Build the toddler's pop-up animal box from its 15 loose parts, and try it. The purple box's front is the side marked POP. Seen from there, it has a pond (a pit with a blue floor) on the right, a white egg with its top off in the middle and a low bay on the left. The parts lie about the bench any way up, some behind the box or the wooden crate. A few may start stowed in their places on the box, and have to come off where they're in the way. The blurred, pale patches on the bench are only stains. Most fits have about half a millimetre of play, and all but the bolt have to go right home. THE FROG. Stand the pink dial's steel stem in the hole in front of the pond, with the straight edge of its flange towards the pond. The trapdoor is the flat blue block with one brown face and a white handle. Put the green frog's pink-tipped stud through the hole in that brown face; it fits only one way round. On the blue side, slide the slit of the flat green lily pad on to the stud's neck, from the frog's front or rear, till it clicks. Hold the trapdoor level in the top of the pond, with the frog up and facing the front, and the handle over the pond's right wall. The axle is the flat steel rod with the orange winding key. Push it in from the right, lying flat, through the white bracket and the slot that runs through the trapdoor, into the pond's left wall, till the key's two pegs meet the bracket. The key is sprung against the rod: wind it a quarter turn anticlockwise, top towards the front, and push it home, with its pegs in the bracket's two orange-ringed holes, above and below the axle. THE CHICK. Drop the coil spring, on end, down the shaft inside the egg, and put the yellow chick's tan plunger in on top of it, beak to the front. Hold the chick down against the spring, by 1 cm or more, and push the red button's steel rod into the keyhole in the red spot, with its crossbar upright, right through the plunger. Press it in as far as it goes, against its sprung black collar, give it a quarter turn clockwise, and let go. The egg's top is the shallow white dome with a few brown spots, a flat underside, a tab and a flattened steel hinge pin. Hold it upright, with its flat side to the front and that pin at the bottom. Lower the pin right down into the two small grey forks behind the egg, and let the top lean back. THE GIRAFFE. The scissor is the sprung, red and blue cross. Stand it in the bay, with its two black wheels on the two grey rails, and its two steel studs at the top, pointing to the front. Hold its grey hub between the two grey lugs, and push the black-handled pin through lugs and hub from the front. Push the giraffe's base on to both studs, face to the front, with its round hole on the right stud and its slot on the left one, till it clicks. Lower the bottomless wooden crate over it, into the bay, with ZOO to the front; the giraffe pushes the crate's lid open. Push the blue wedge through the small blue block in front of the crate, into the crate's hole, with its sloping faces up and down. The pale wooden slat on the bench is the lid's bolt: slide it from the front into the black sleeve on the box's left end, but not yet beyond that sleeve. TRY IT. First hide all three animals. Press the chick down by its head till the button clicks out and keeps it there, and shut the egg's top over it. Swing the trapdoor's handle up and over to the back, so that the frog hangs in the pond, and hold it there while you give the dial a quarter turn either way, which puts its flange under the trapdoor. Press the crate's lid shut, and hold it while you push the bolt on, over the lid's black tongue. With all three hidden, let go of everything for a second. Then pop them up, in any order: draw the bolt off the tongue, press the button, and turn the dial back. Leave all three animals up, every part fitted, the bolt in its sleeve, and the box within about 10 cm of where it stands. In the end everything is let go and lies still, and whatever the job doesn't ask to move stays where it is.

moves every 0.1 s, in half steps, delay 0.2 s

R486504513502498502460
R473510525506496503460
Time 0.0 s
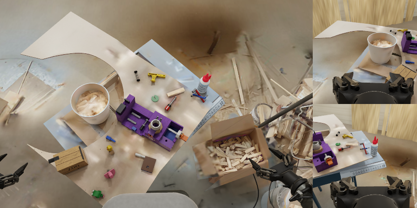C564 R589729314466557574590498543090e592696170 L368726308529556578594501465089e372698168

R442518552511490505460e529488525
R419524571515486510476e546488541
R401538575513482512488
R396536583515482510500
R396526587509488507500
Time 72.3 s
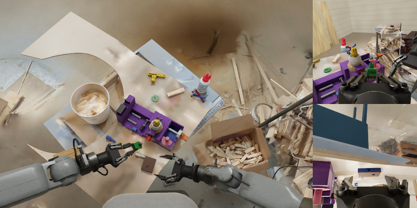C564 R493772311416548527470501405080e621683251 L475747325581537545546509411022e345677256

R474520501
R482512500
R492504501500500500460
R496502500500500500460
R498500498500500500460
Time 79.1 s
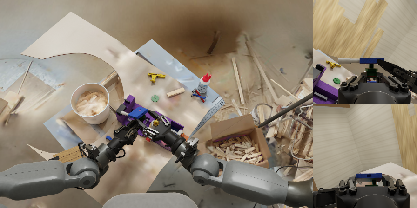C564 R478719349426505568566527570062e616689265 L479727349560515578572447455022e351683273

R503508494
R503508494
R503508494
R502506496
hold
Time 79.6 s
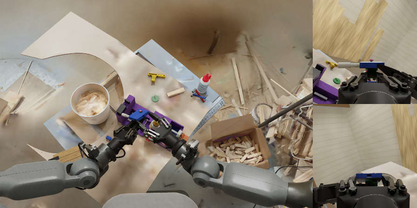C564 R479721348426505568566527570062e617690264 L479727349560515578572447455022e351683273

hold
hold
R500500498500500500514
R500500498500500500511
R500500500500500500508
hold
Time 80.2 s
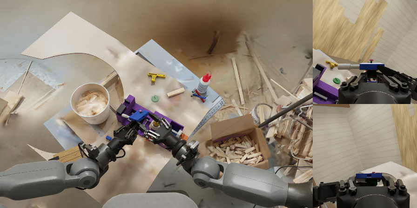C564 R479721348426505568566527570066e617690264 L479727349560515578572447455022e351683273

hold
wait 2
R505500494
R511498491
R520496480
R529494473
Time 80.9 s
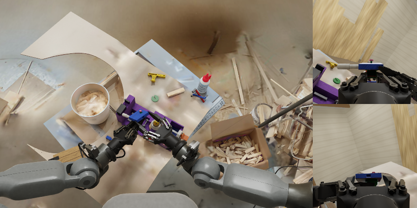C564 R479721347426505568566527570071e617689263 L479727349560515578572447455022e351683273

R529492477
R526490483
R524500501498492496484
R524510519497482494484
R546522556496476485489
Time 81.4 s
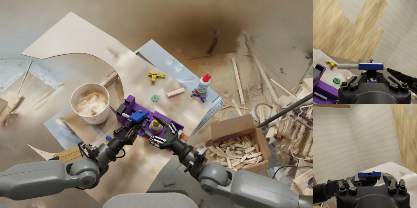C564 R484719341425506566564527571069e620686254 L479727349560515578572447455022e351683273

R560534573490470479500
R568542596481490474500
R559550603473508471500
R534554590465524468500
R528560592462538463500
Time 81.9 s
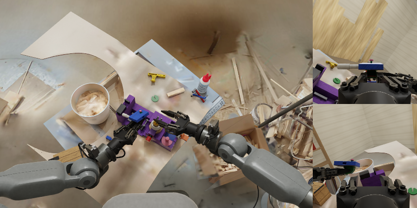C564 R496732355418529549556529577056e620684254 L479727349560515578572447455022e351683273

R499558578470530464500
R485560579476522463500
R467568577482510462500
R453568577488500460500
R452572569488496462500e395468629
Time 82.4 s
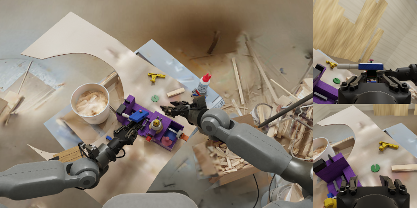C564 R504752376450569553584523548056e610684278 L479727349560515578572447455022e351683273

R453570563490496467500e388458616
R468546551495496473500
R474530533498496482500
R486514517499498492500e465476526
R492504503e485478510
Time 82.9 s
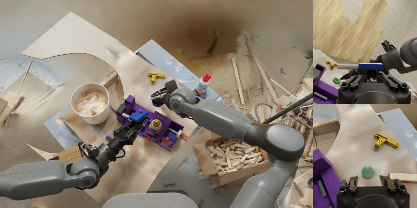C564 R496768391472584546588503548056e589680304 L479727349560515578572447455022e351683273

R502494504
R500496502
hold
hold
hold
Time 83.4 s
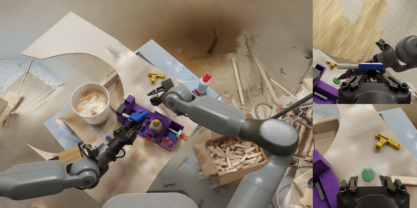C564 R495769393474585546587501548056e584677307 L479727349560515578572447455022e351683273

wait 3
R498512504
R495524507
R491540511e474488517
R488548513e465484520
R495530511
R497516510
R497506506500498500460
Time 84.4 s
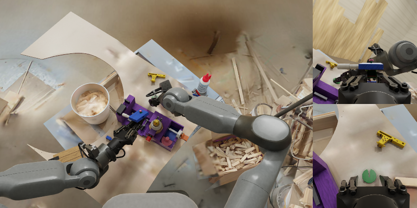C564 R493776395473585546588501548056e580676309 L479727349560515578572447455022e351683273

R500506500498498500460e492488503
R500504498498500500460e494488503
R502504500500500498467
R500504498500500500467
R500504498500500500467
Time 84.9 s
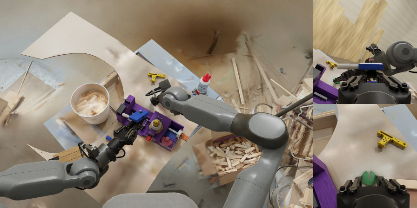C564 R492777396473585545587501549035e578674311 L479727349560515578572447455022e351683272

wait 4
R502490498 L501510488505508507490
R502476498 L503518476511518513490
R492448485500486500490 L499538454521534529490
R481424476500474500490e508426485 L499550436532546540490
R469414452500454502490e513410477 L496562433531548542490
R461412433502438502490 L498560433531548542490
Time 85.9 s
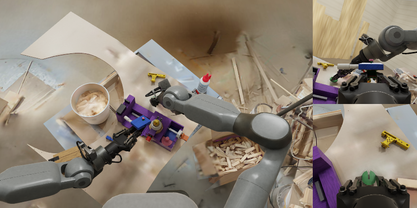C564 R491772392470586542583502555035e580671309 L481731341573515567568466435022e349681268

R469416418501432506490 L497544453522534533490
R476420409501428512490e522432464 L497528470514522522490
R493424405500428518490e525440461 L500510484507512509490
R507426402500428518490 L498504498
R515430401499432524490
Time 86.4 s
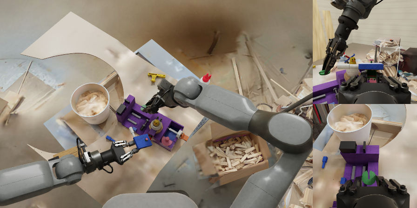C564 R481755372447583517542508591035e584655303 L481742327585526545547499412022e347678262

R517432403501434526490
R535446407503442530490
R546454413506450535490
R546478433505466531490
R534494450503478525490
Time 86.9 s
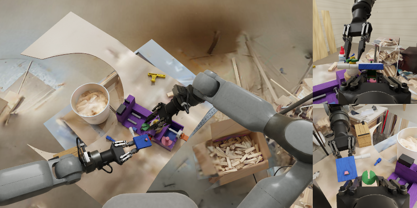C564 R484738341430566473470508595035e592653296 L481742327585526545547499412022e347678262

R515506472502488514490
R503510490501498506490
R496504498
hold
R498496504
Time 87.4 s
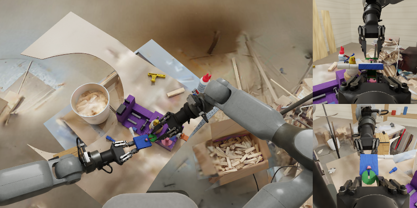C564 R490738331426556464456500590035e599659291 L481743327586526545546499411022e347678262

R500496504
R500496504
R500496504
R500496504
hold
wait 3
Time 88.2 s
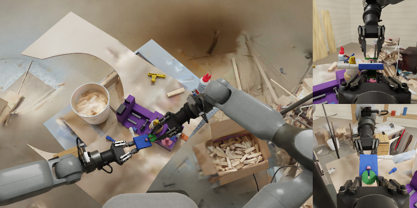C564 R490738331426556464456500590035e599660291 L481743327586526545546499411022e347678262

R498504498500500498490
R496508498500500496490
R494510497502502496490
R494510495
R497508494
R500506498
R502504498
R502504498
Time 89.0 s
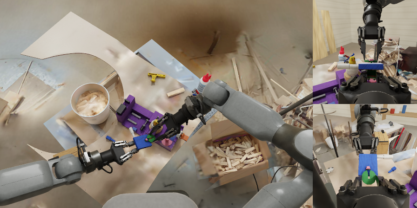C564 R488739331426558465457499590035e599659291 L481743327586526545546499411022e347678262

R502504498
R502504498
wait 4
R498500498498500498490
hold
R496498498
R496498498
R494498497
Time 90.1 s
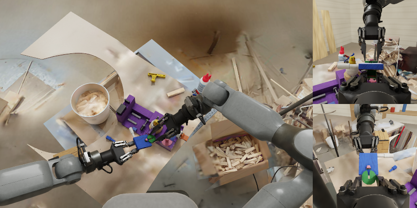C564 R489740331427559465457500590035e598659292 L481743327586526545546499411022e347678262

R492496497
R492496497
R492496497
R491494495
R489494495
R489494495
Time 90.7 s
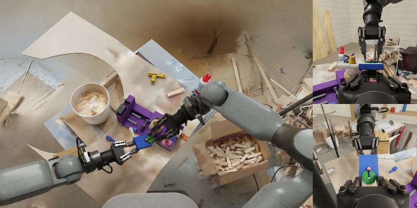C564 R487739330427559465457500590035e598659292 L481743327585526545546499411022e347678262

R492496497
R496496498
R496498498
R496498498
R496498498
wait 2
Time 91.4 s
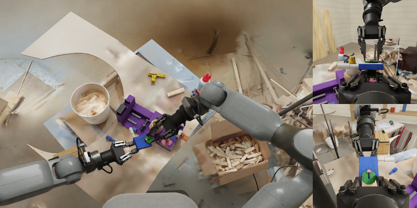C564 R486739330427559465457500590035e598658292 L481743327586526545546499411022e347678262

hold
R496498498
R494496497
R492496497
R492496497
R489496495
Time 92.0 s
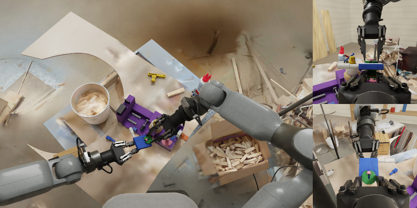C564 R485738329427559465457501590035e598658292 L481743327586526545546499411022e347678262

R489494493
R493496495
R493496495
R491496495
R491496495
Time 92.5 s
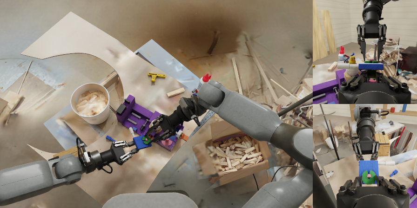C564 R484737328427559465457501590035e597657292 L481743327585526545546499411022e347678262

R493496495
R494496495
R494496495
R494496495
R494496495
R494496495
R494496495
R494496495
R496498498
R500500500500500500490
R500500500500500500514
R500500500500500500512
R500500500500500500510
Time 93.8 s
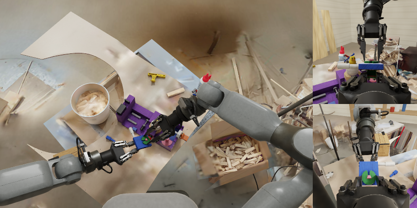C564 R483737328427559465458501591035e597657292 L481743327585526545547499411022e347678262

hold
hold
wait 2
R506494503
R511488505
R530478518502506502500
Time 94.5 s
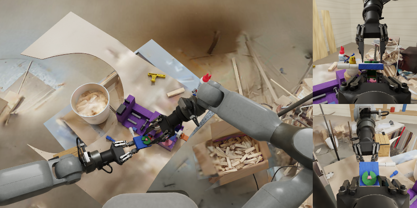C564 R483737328427559465457501591046e598657291 L481743327586526545546499411022e347678262

R547470528502514504500
R574486541503532510489 L504496502511506507490
R593504547504546515489 L510490503523514513490
R611536537502558518492 L519476510546526523490
R613556529501562522500 L524468515564536536490
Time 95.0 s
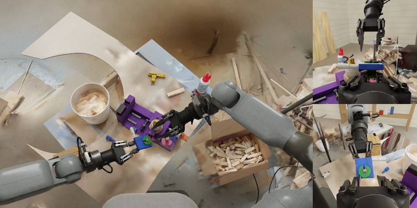C564 R494733334420556478471497596040e606660281 L482742327586526543543506410022e347677263

R612574509499564524500 L530464522574538541490
R607584498499566526500 L531468526580538543490
R592592484497560526500 L533480530581528546490
R583598475495556524500 L535488532586520544490
R557580474494540515500 L542496523586518544490
